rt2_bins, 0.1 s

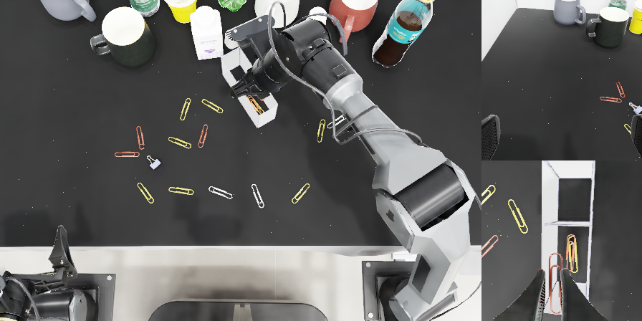R 384 -44 114, 14 26 -96, 50 -85 -16, 9. L 108 314 202, 86 6 -51, 9 -100 3, 99. Camera 54 -5 893, 24 -1 -97, -3 -100 0

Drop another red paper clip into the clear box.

0 128 128 127 128 129 128 245 128 128 128 128 128 128 0
